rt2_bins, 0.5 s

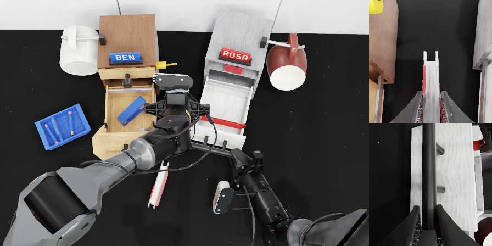R 302 -133 51, 86 30 -40, 46 -13 88, 13. L 450 -7 51, 71 -3 -70, -4 -100 0, 16. Camera 22 -14 884, 40 -1 -92, -2 -100 0

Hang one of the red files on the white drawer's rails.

0 128 128 128 128 128 128 255 115 119 196 129 128 111 255
